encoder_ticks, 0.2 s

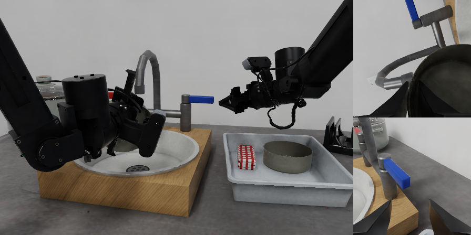R joints 12 120 84 17 -40 -13, 543 -73 153, 56 78 -29, 81 -59 -1, 41. L joints -43 94 26 75 -36 114, 361 111 179, 99 -11 4, 8 34 -94, 10. Camera -215 -75 311, 95 17 -26, 18 -98 0
2185,3416,3004,2245,1587,1896,41,1564,3121,2341,2901,1636,3345,10

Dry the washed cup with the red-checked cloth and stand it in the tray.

2183,3415,3005,2241,1582,1894,40,1564,3121,2341,2901,1636,3345,0
